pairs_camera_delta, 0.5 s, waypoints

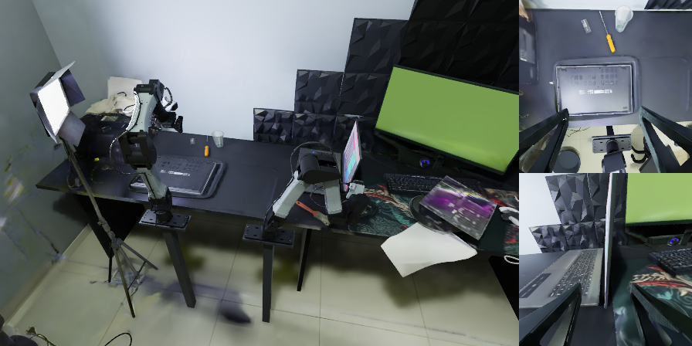R 396 72 1251, 21 -58 79, 97 19 -11, 67. L -400 -196 1277, 10 43 89, 98 10 -16, 98. Camera 959, 0 -77 -64

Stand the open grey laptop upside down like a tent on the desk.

R: position x=+11 y=-19 z=+28 rotation rx=+0.0 ry=+0.3 rz=+0.2 grip=-12 | L: position x=+0 y=+0 z=+0
